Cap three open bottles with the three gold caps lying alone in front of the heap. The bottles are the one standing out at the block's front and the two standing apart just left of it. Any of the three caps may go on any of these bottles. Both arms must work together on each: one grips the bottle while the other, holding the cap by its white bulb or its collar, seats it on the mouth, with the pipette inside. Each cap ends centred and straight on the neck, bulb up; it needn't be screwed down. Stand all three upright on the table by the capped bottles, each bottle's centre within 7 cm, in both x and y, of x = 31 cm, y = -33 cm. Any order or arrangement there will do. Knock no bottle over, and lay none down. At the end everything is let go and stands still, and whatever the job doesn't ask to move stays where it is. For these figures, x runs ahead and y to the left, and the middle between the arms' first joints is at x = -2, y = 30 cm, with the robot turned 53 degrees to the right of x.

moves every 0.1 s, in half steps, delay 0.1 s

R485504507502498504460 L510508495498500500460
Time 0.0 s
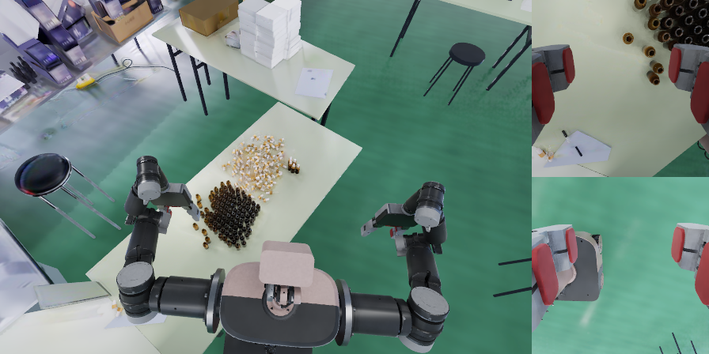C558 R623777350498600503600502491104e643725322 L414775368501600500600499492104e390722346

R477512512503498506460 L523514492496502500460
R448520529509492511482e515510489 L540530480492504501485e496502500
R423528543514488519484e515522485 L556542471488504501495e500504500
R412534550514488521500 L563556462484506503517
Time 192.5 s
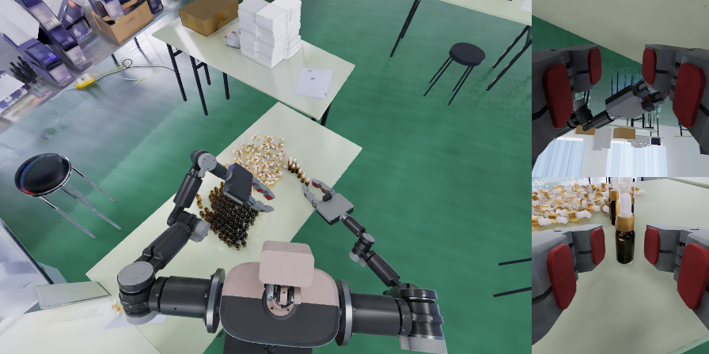C558 R562811427451531581586503551049e630770287 L509786389568572487514504599046e424730347

R514486479
R507490489 L500500500500500500505
R502498498
hold
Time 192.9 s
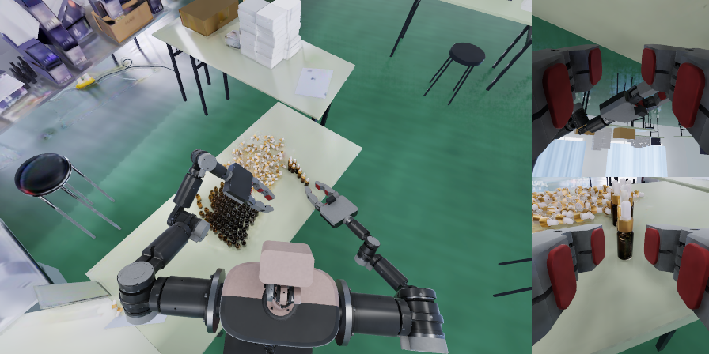C558 R564809424451532581586503551049e636769284 L509786389568572487514504599045e424730347

L500500500500500500505
hold
hold
hold
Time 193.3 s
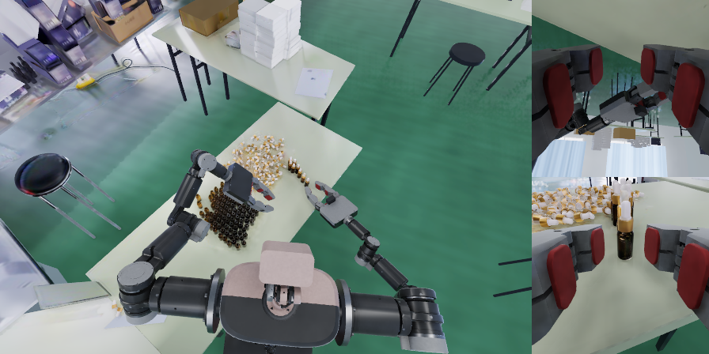C558 R564809424451532581586503551049e636769284 L509786389568572487514504599044e424730347

L500500500500500500506
hold
hold
hold
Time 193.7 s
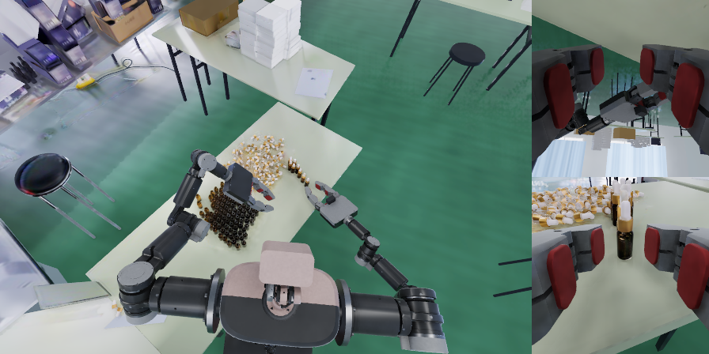C558 R564809424451532581586503551049e636769284 L509786389568572487514504599047e424730347

hold
hold
hold
L500500500500500500505
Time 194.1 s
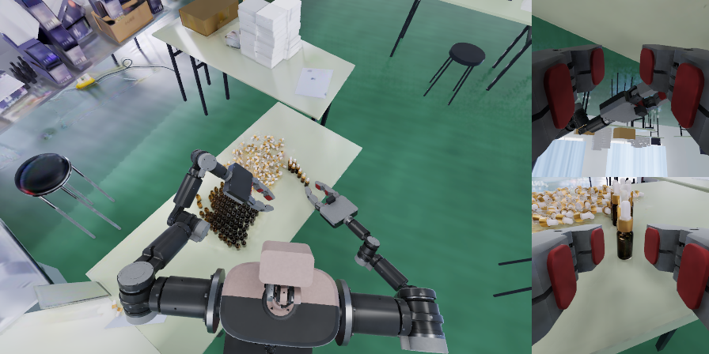C558 R564809424451532581586503551048e636769284 L509786389568572487514504599050e424730347

hold
hold
hold
L500500500500500500506
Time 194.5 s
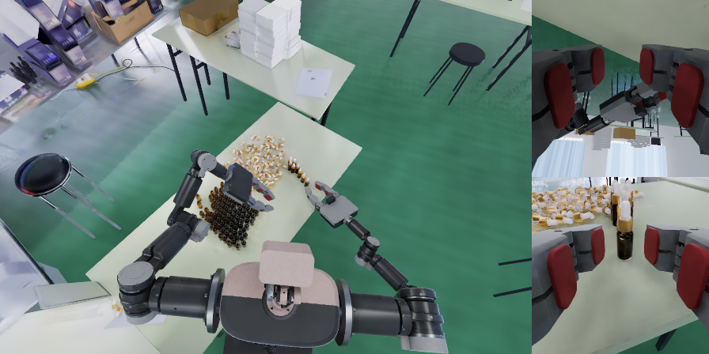C558 R564809424451532581586503551048e636769284 L509786389568572487514504599051e424730347

hold
hold
hold
hold
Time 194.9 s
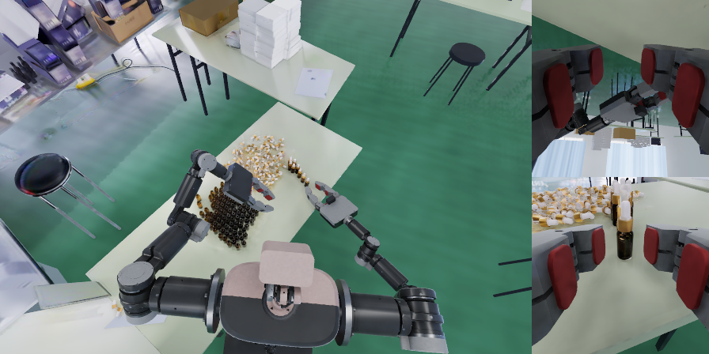C558 R564809424451532581586503551048e636769284 L509786389568572487514504599051e424730347

hold
hold
L500500500500500500505
hold
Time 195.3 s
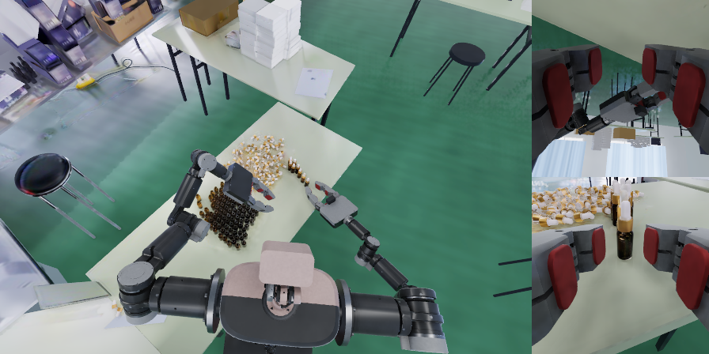C558 R564809424451532581586503551048e636769284 L509786389568572487514504599050e424730347

hold
hold
L500500500500500500506
hold
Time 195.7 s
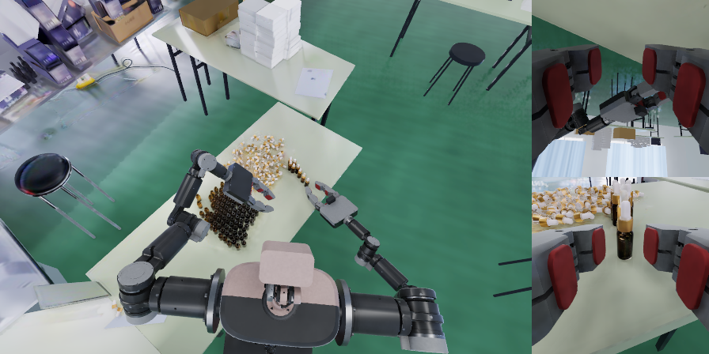C558 R564809424451532581586503551049e636769284 L509786389568572487514504599050e424730347

hold
hold
L500500500500500500505
hold
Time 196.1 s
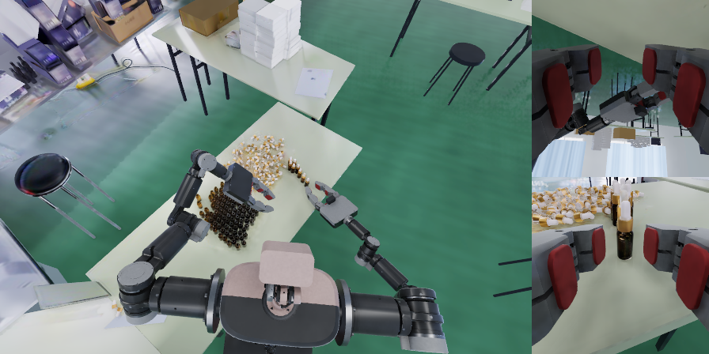C558 R564809424451532581586503551049e636769284 L509786389568572487514504599048e424730347

hold
L500500500500500500505
hold
hold
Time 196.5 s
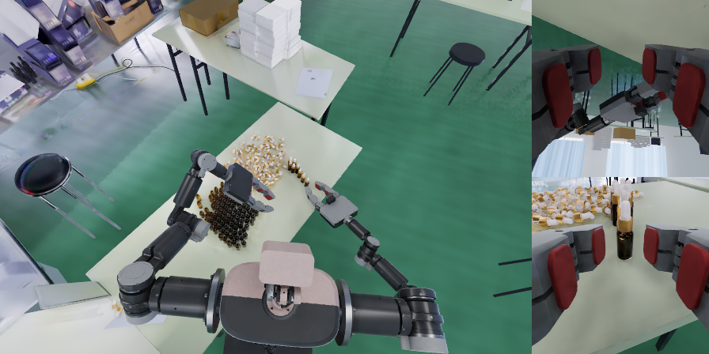C558 R564809424451532581586503551049e636769284 L509786389568572487514504599046e424730347

hold
L500500500500500500505
hold
hold
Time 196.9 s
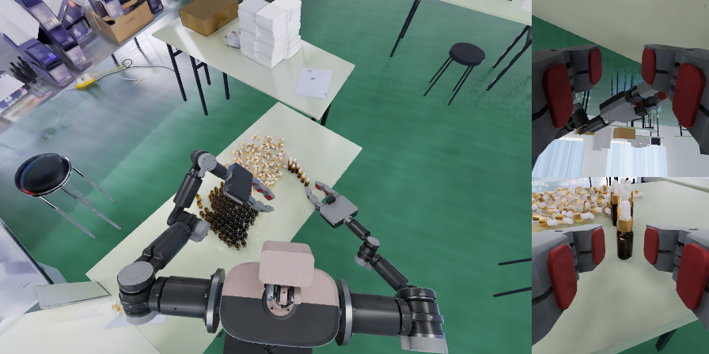C558 R564809424451532581586503551049e636769284 L509786389568572487514504599044e424730347

hold
L500500500500500500505
hold
hold
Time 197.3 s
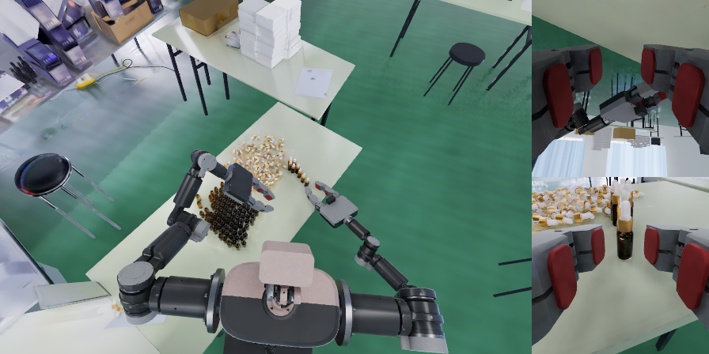C558 R564809424451532581586503551049e636769284 L509786389568572487514504599044e424730347

L500500500500500500505
hold
hold
hold
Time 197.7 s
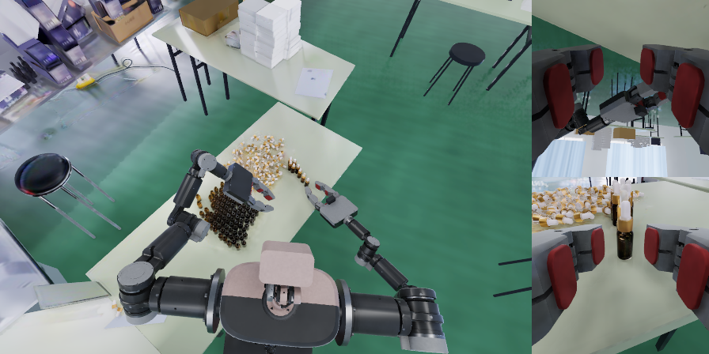C558 R564809424451532581586503551049e636769284 L509786389568572487514504599044e424730347

L500500500500500500506
hold
hold
hold
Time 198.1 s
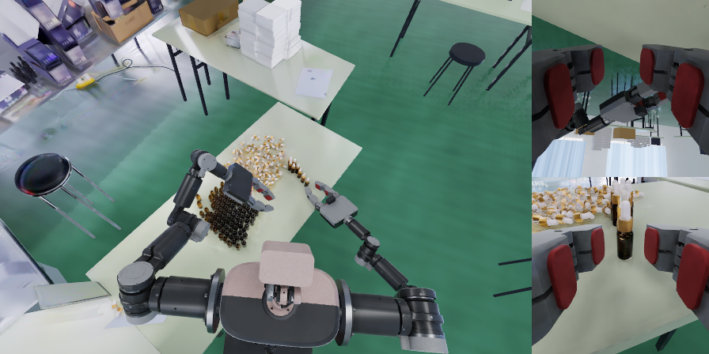C558 R564809424451532581586503551049e636769284 L509786389568572487514504599047e424730347

hold
hold
hold
L500500500500500500506
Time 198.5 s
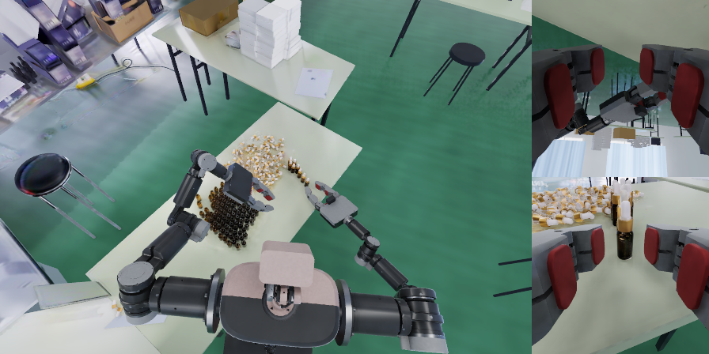C558 R564809424451532581586503551048e636769284 L509786389568572487514504599050e424730347

hold
hold
hold
L500500500500500500505
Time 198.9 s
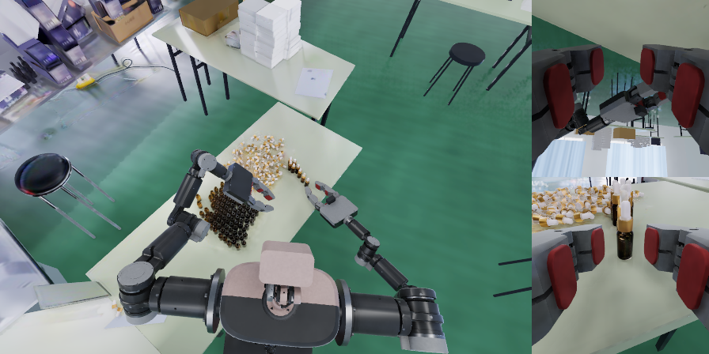C558 R564809424451532581586503551048e636769284 L509786389568572487514504599051e424730347

hold
hold
L500500500500500500505
hold
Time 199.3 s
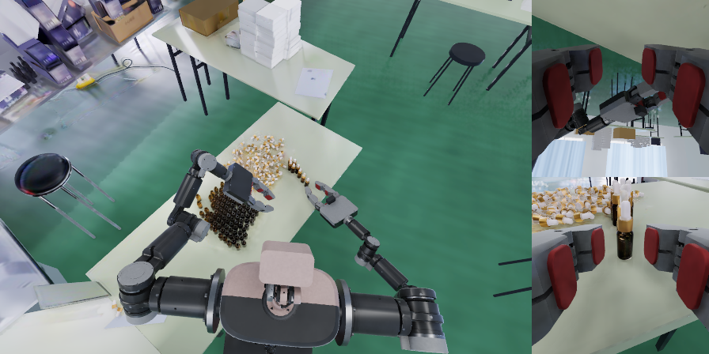C558 R564809424451532581586503551048e636769284 L509786389568572487514504599051e424730347

hold
hold
L500500500500500500506
hold
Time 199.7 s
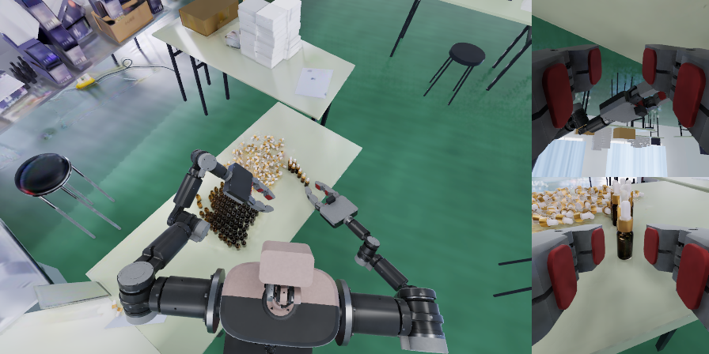C558 R564809424451532581586503551048e636769284 L509786389568572487514504599050e424730347

hold
hold
L500500500500500500505
hold
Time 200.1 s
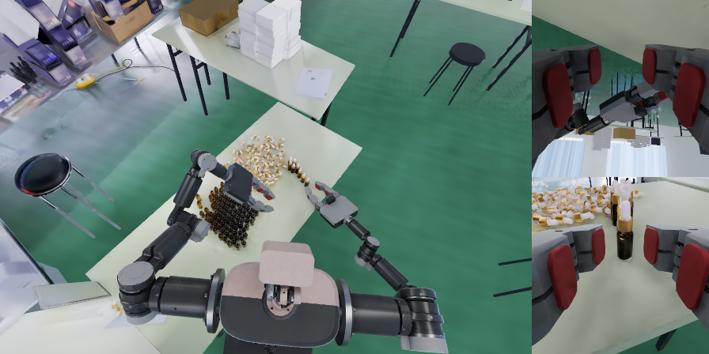C558 R564809424451532581586503551048e636769284 L509786389568572487514504599049e424730347

hold
L500500500500500500505
hold
hold
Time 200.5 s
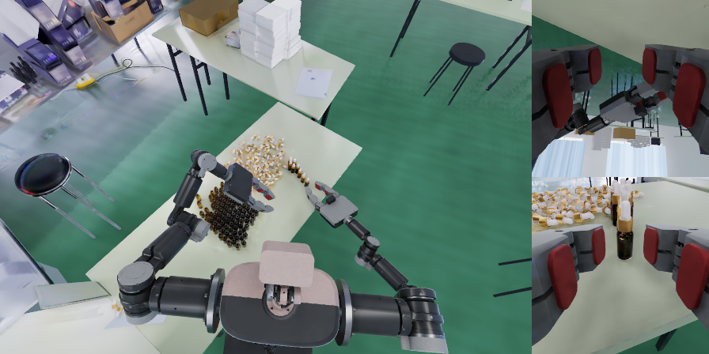C558 R564809424451532581586503551048e636769284 L509786389568572487514504599046e424730347

hold
L500500500500500500506
hold
hold
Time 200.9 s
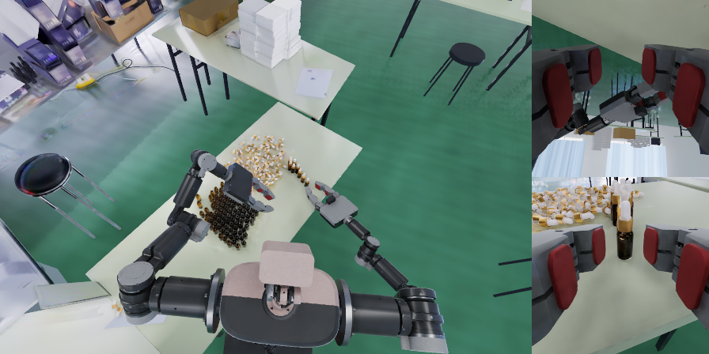C558 R564809424451532581586503551048e636769284 L509786389568572487514504599045e424730347

hold
hold
hold
hold
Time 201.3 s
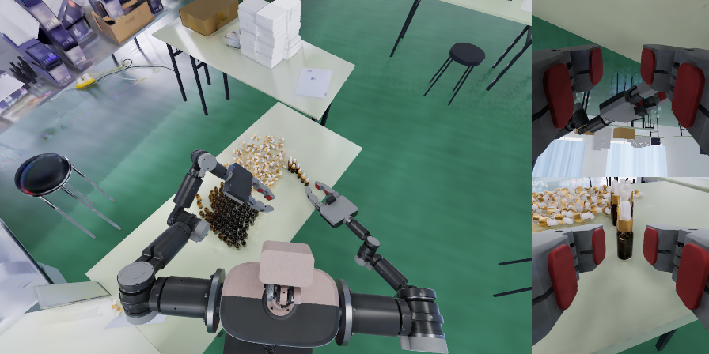C558 R564809424451532581586503551049e636769284 L509786389568572487514504599044e424730347

L500500500500500500506
hold
hold
hold
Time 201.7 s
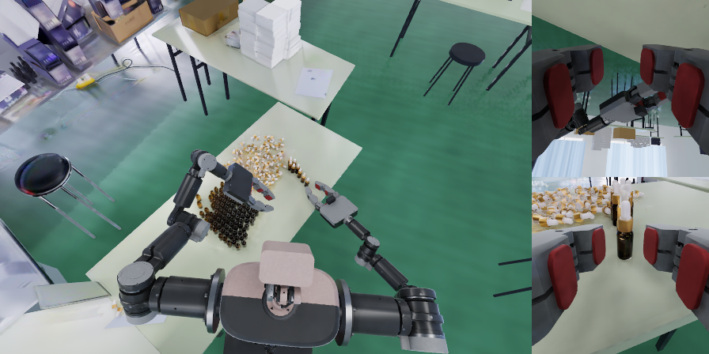C558 R564809424451532581586503551049e636769284 L509786389568572487514504599045e424730347

L500500500500500500505
hold
hold
L500500500500500500505
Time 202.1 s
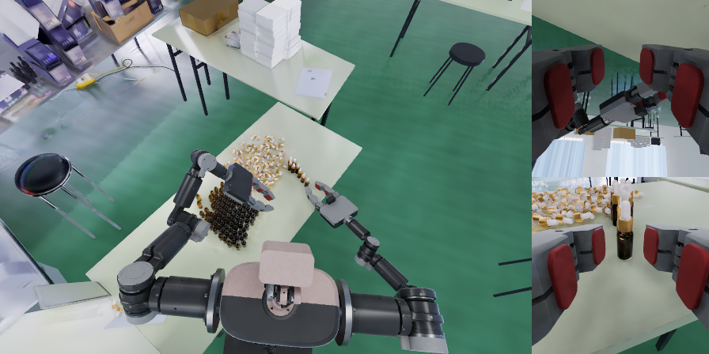C558 R564809424451532581586503551049e636769284 L509786389568572487514504599049e424730347

hold
hold
hold
L500500500500500500506
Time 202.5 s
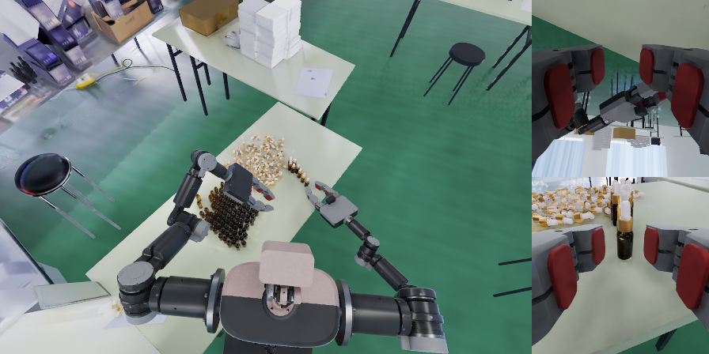C558 R564809424451532581586503551049e636769284 L509786389568572487514504599051e424730347

hold
hold
hold
L500500500500500500505
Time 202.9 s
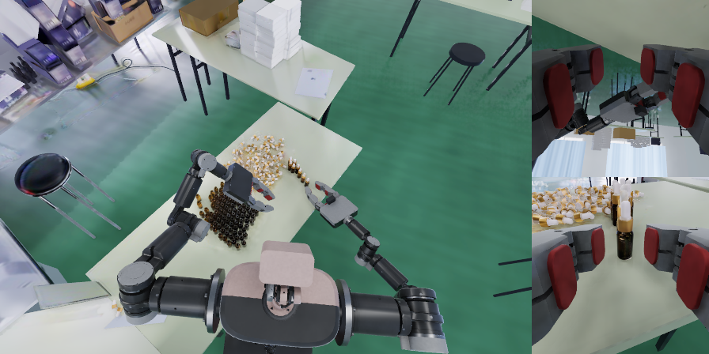C558 R564809424451532581586503551049e636769284 L509786389568572488514504599051e424730347

hold
hold
L500500500500500500505
hold
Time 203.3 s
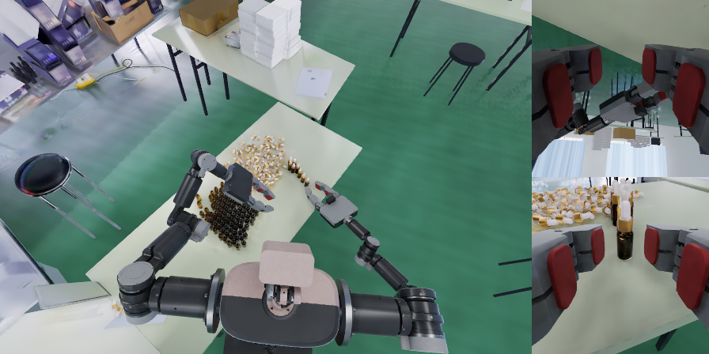C558 R564809424451532581586503551049e636769284 L509786389568572488514504599051e424730347

hold
hold
L500500500500500500506
hold
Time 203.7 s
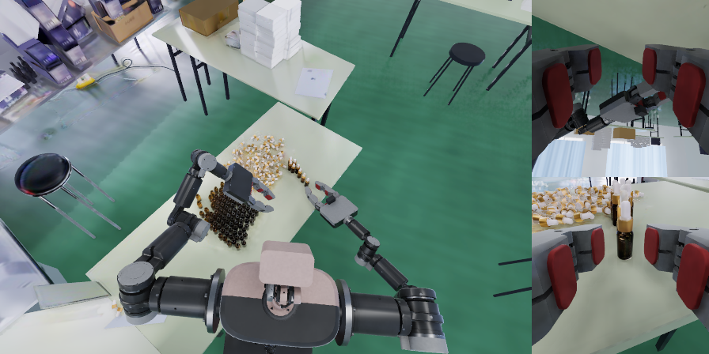C558 R564809424451532581586503551049e636769284 L509786389568572488514504599050e424730347

hold
hold
hold
hold
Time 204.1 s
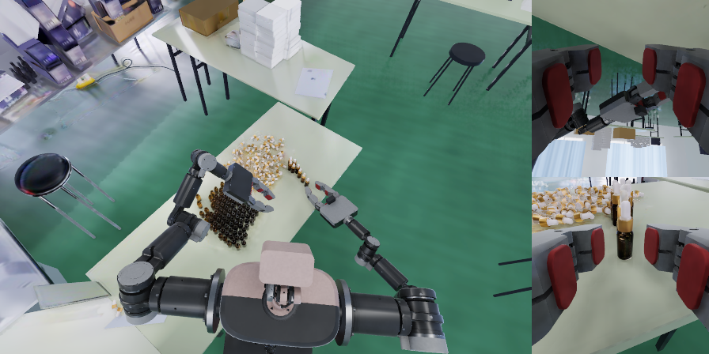C558 R564809424451532581586503551049e636769284 L509786389568572488514504599048e424730347

hold
L500500500500500500506
hold
hold
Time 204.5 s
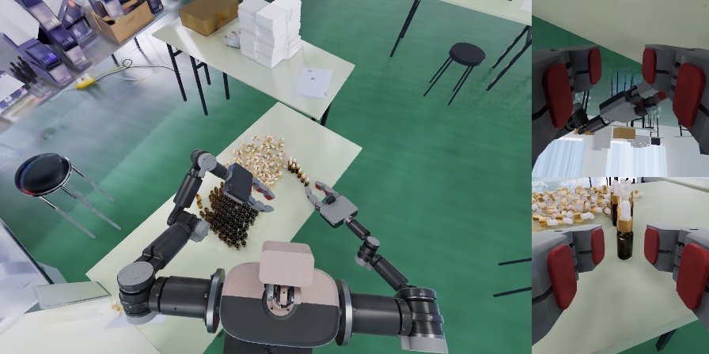C558 R564809424451532581586503551048e636769284 L509786389568572488514504599046e424730347

hold
L500500500500500500505
hold
hold
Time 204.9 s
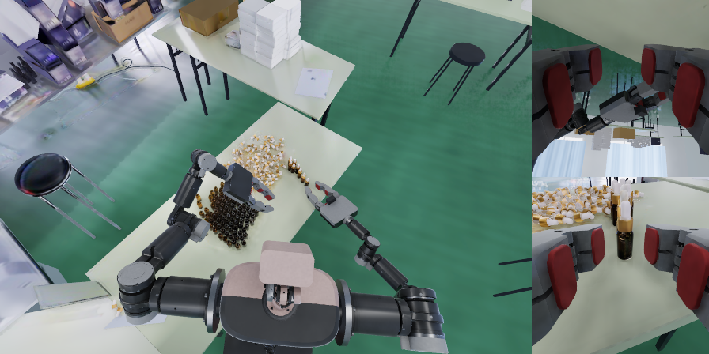C558 R564809424451532581586503551048e636769284 L509786389568572488514504599044e424730347

L500500500500500500505
hold
hold
hold
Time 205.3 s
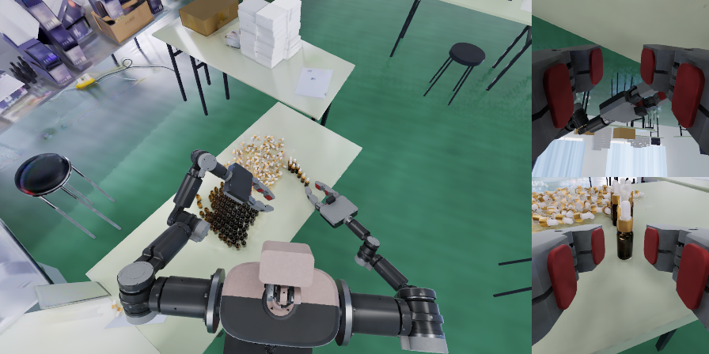C558 R564809424451532581586503551048e636769284 L509786389568572488514504599044e424730347

L500500500500500500506
hold
hold
hold
